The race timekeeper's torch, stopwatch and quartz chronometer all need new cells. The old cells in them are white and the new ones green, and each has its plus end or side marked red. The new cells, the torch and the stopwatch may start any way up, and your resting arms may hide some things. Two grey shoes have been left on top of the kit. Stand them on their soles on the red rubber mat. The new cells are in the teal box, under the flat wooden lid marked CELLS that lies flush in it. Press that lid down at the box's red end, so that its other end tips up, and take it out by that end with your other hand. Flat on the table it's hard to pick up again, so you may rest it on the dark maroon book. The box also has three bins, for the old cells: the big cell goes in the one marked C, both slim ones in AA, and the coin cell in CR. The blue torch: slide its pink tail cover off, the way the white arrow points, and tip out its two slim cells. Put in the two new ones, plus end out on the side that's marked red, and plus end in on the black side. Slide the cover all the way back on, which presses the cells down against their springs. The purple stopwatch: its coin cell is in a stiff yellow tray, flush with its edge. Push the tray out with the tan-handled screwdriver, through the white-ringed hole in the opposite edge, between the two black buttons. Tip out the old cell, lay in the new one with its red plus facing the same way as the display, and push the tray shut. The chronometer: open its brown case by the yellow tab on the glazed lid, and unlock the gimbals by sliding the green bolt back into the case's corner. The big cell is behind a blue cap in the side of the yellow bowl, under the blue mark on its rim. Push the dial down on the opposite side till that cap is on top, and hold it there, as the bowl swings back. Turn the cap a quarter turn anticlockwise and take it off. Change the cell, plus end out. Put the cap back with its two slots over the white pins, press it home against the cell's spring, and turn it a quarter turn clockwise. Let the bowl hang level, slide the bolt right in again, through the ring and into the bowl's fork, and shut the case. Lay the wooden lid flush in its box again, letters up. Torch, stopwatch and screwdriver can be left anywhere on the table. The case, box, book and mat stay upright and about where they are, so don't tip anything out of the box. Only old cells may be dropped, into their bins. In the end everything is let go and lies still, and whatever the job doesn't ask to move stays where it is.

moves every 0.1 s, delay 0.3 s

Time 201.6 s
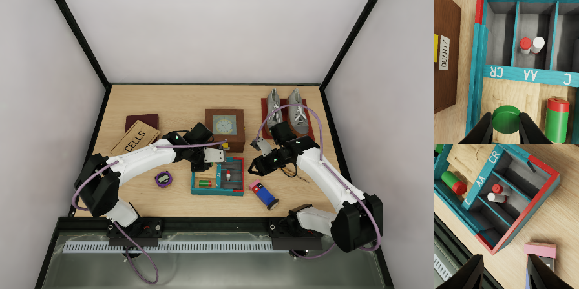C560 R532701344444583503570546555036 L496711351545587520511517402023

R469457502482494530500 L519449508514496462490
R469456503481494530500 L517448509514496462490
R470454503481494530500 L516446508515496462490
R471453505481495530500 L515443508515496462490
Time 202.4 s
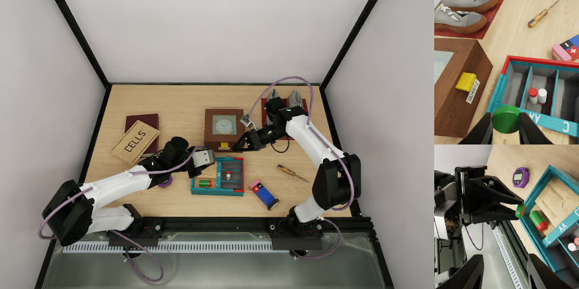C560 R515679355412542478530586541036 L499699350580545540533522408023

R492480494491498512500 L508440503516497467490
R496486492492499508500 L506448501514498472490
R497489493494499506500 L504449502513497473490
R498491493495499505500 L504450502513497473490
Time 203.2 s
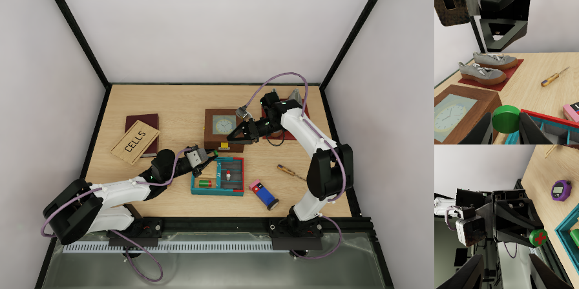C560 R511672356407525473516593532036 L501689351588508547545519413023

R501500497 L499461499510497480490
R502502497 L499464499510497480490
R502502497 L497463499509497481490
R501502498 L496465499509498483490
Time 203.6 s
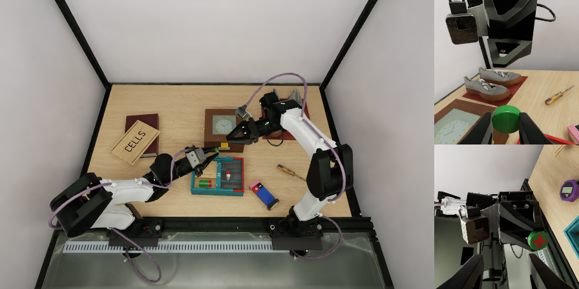C560 R510670356406521472512594530036 L502684351587496549549517415023

L496468499507498487490
L496472499506499489490
L497476499505499491490
L498478499505499492490
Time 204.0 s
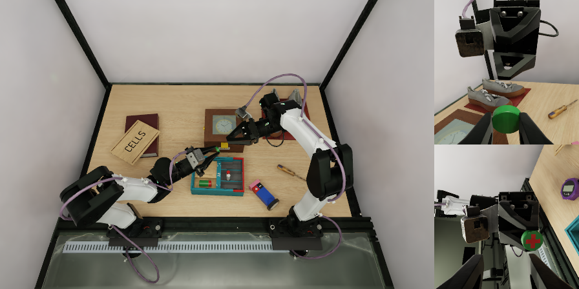C560 R511671355406521472513595529036 L502681351585486550552516416023

L498480499504499493490
L498483499504499494490
L499487500503500496490
L499491500502500497490
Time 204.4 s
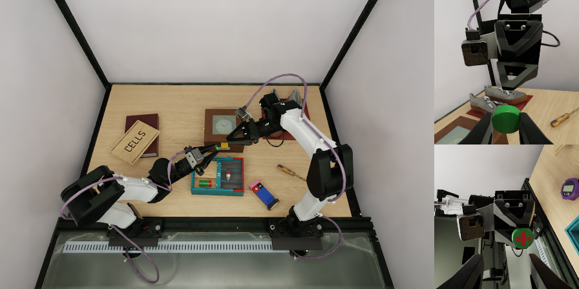C560 R511670355406521472512595530036 L502678351584481550553516417023

L500494500
L501496501
L501498501
L501498501
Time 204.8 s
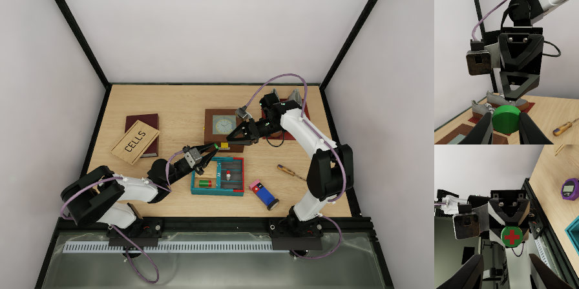C560 R511670355406521472512595530036 L501676351584477550554516417023

L501498501
L501498501
L501498501
hold
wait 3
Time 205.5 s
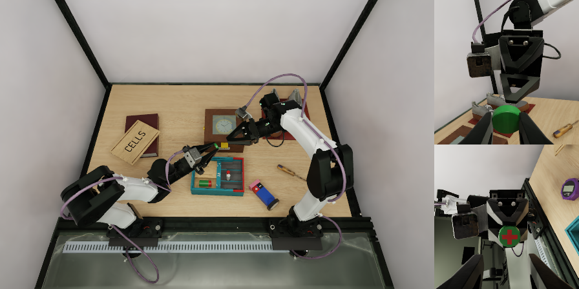C560 R511670355406521472512595530036 L501675351583477550554516417023

hold
R493502498
R486503496
R482503495
R485499500
R487498505503501500500
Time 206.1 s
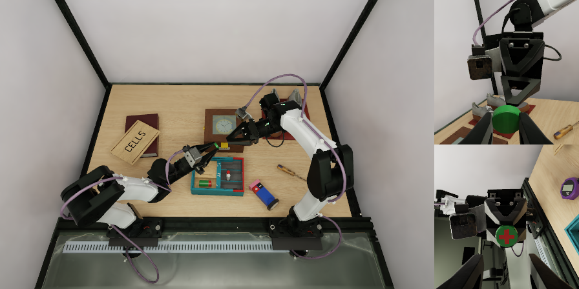C560 R510672354407522471514595528036 L501675351583477550554516417023

R488500507
R487502504
R487501502
R488499502
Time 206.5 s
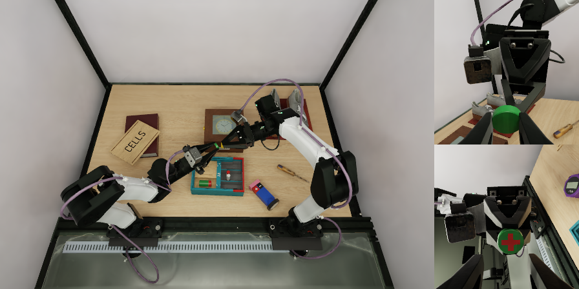C560 R506672352407522471514595529036 L501675351584477550554515417023

R489498503503501501500
R490498503503501501500
R493498504503501501500
R495498504
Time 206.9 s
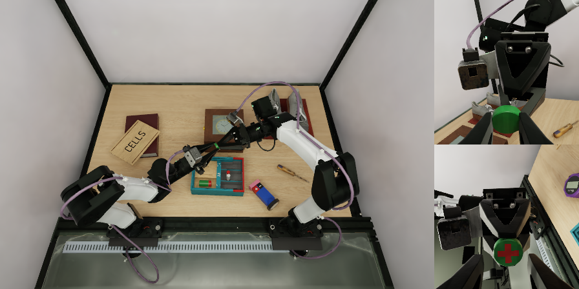C560 R503673351407523471515595528036 L501675351584477550554515417023

R497498504
R497498504
R498499503
R498499503
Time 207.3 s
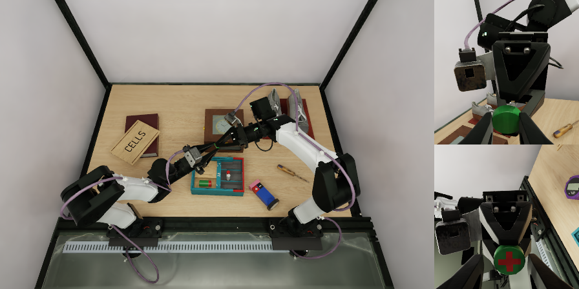C560 R502673351407523471515595529036 L501675351584477550554515417023

R498499502
R498499502
hold
hold
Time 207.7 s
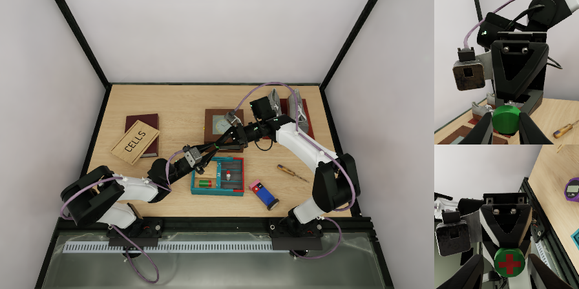C560 R501673352407523472514594530036 L501675351584477550554515417023

hold
hold
hold
R500502499
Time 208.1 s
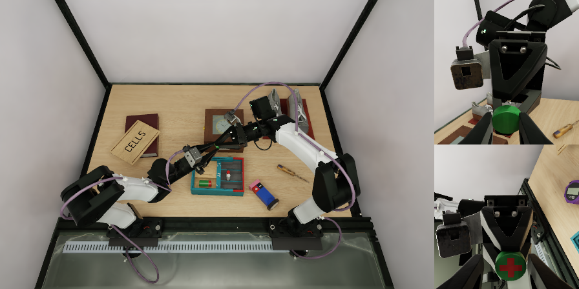C560 R501672352407523472514594531036 L501675351584477550554515417023

R499503499
R499502499
hold
hold
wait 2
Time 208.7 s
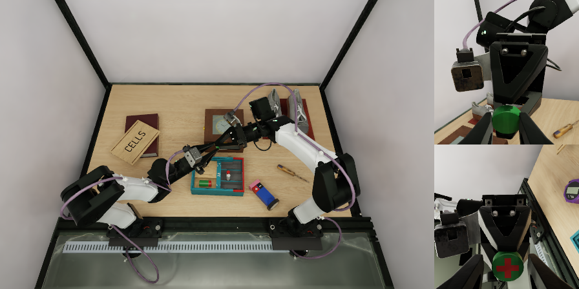C560 R501673352407523472514594531036 L501675351584477550554515417024

hold
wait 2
R500500500500500500464
R500500500500500500464
R500500499500499501478
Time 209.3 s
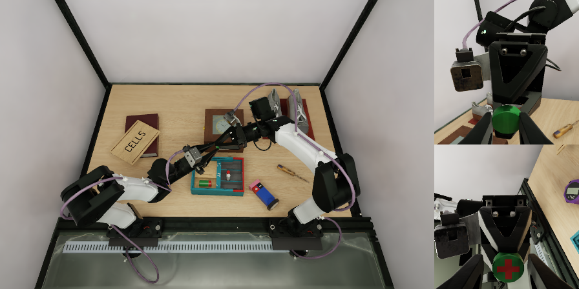C560 R501673352407523472514594531036 L501675351584477550554515417024

R500500499500499501478
R500500499500499501478
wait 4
L500501500500500500515
L500501500500500500515
L500501500500500500515
hold
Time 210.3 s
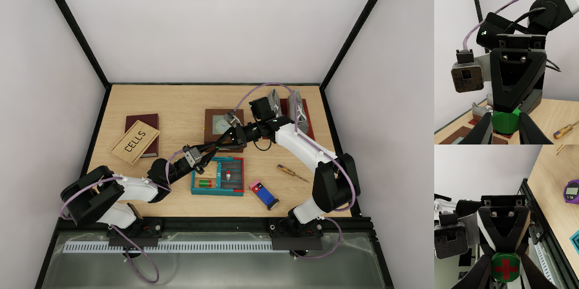C560 R501673352407523472515594531023 L501675351583477550554516417024

hold
hold
hold
L487505493
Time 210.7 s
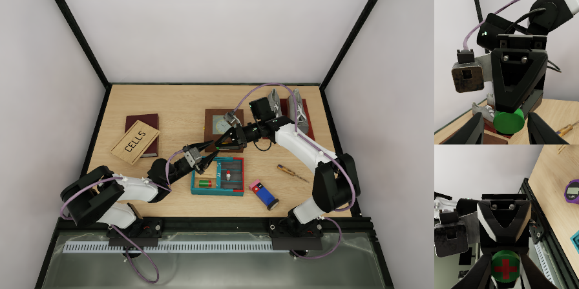C560 R501673352407523472513594531023 L501675351583477550554516417038

L475508486
L467511480
R513501509501501496490 L473506485
R526502516503501493490 L485502491
R529501518503501492490 L494503496
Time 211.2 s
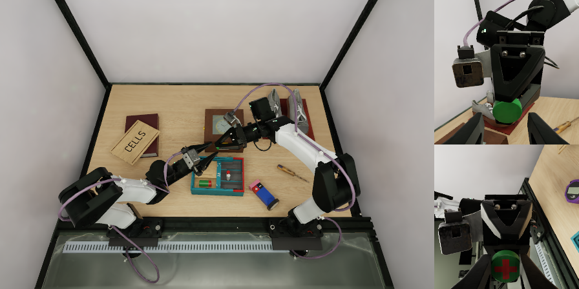C560 R501673352407523472513594531023 L497677348583478550554516417038

R526510519505502486490 L496507498
R518521513506501479490 L496507498
R514527515508501474490 L496507499
R513529521510502471490 L496506499
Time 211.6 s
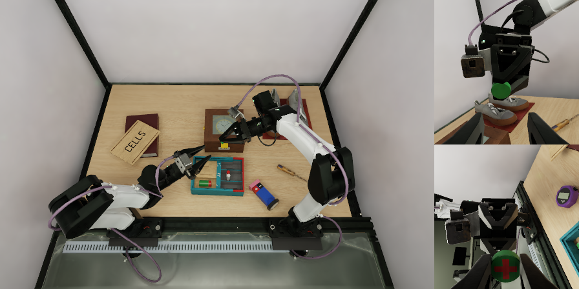C560 R507672358407527474517592536023 L494676346583475550554516418038

R514532523511502470490 L497504500
R514532525511503469490 L499502500
R514532525512503469490
R515532526512503469490
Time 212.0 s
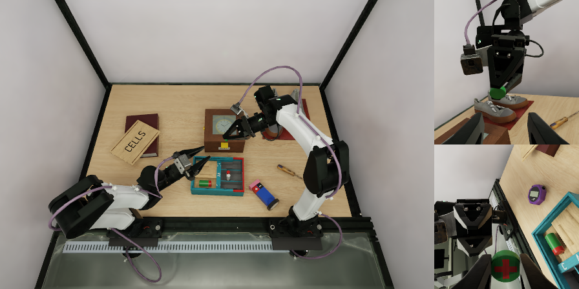C560 R509678363415548479535583544023 L493677346583477550554516417038

R516531527512504469490
R517531529512504468490
R517530530513504468490
R518529531513504468490
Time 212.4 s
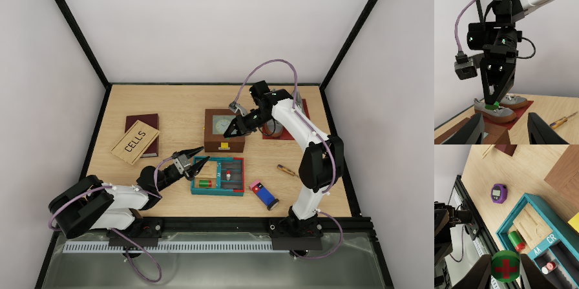C560 R510686370429569487554566552023 L493677346583476550554515417038

R519528531513505468490
R521527532513506469490
R521526532514506469490
R521525533514506469490
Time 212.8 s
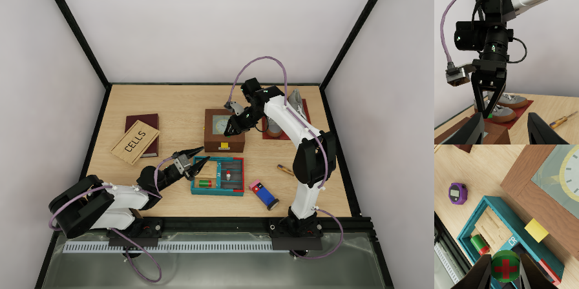C560 R511695377448585496568544558023 L493677346583477550554515417038

R518516528512506476490
R516514527511506479490
R516512524511506482490
R514512524511506484490
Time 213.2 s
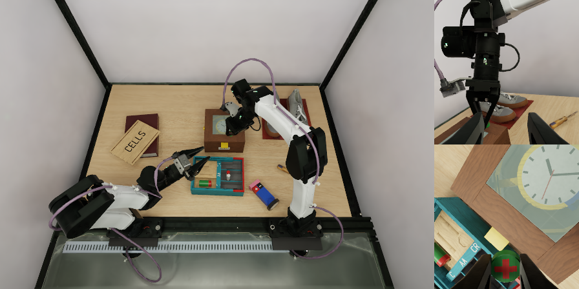C560 R514703383470595505576520562023 L493677346583477550554515417038

R511510521509505486490
R510510517507505490490
R510510514505505492490
R509509513505505494490
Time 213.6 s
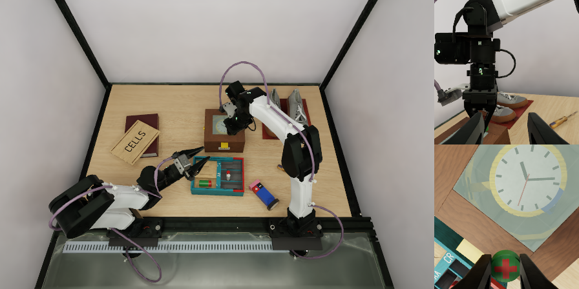C560 R516707386481598512578508562023 L493677346583477550554515417038

R509512510504505494490
R509515507502505494490
R510516506502505494490
R509513506502504494490
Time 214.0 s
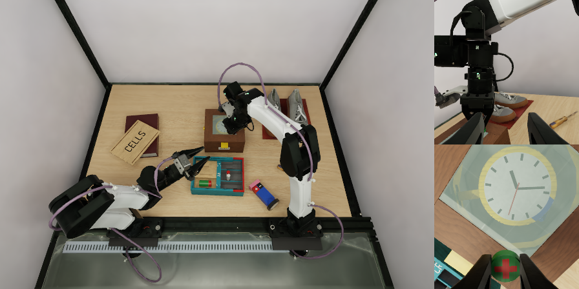C560 R516709389483597515579504562023 L493677346583477550554515417038

R509511506502504494490
R509507506502504494490
R509507505501504494490
R509507504501504494490
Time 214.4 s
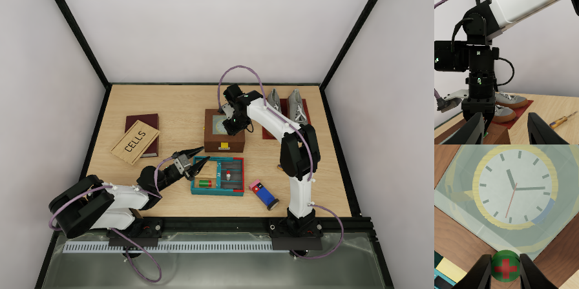C560 R516711389484598515579503562023 L493677346583477550554515417038

R508506503501504495490
R506503502501503496490
R504501501
hold
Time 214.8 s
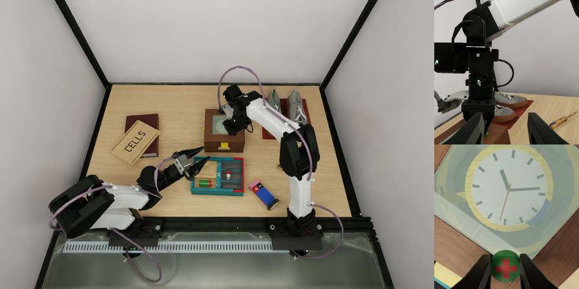C560 R517713390488598517580500560023 L493677346583477550554515417038

hold
hold
hold
hold
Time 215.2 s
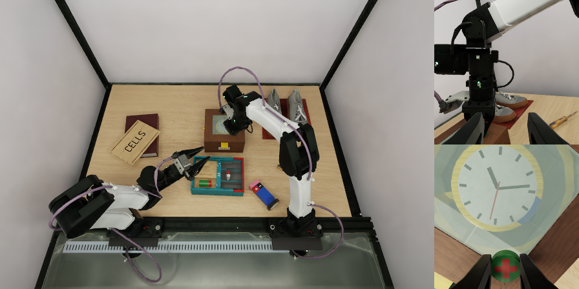C560 R518713390490598518581498558023 L493677346583477550554515417038

R499500499499499501514 L493508500495499507540
R499500499499499501514 L486515500491499513540
R499500499499499501513 L480522500487498519537
L479533500483498523513
R502485500500499500500 L485548501479499527508
